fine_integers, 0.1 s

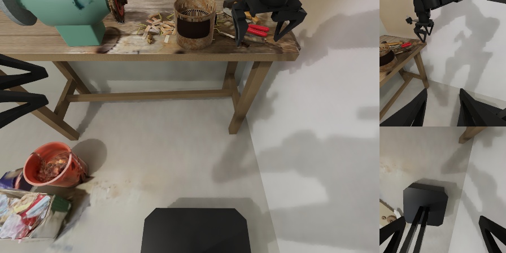R 626 -143 197, 6 -1 -100, 17 -99 2, 99. L 365 220 303, 37 -88 -29, -93 -37 -5, 45. Base. Camera 217 26 458, 50 1 -87, 0 -100 -1
62574,-14299,19718,31154,2676,925,9921,36471,22001,30332,17314,-12178,13191,4471,0,0,0

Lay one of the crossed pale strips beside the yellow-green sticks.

62579,-14300,19719,31153,2675,927,9911,36471,22004,30338,17312,-12163,13216,4451,986,190,30
